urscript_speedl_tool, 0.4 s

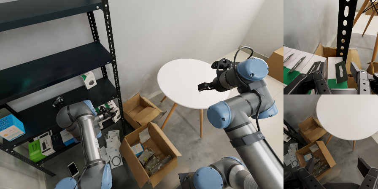R 347 552 515, -2 86 52, 100 0 5, 88. L -288 1195 831, 55 43 72, 79 0 -61, 55. Camera 1759, -1 75 66, 100 1 0

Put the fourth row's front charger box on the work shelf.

speedl(in_tool([0.000, 0.000, 0.000, 0.00, 0.00, 0.00]), a=5) # right
rq_move(0) # right
speedl(in_tool([-0.019, 0.004, 0.015, -0.01, 0.00, 0.01]), a=5) # left
rq_move(95) # left
